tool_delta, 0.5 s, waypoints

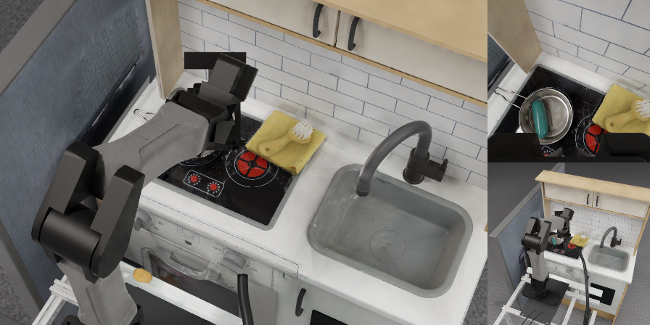R -45 1143 756, 0 77 64, 100 0 -1, 19. Camera 1234, 0 85 53, 100 0 0

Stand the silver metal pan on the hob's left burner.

R503500497500501500501
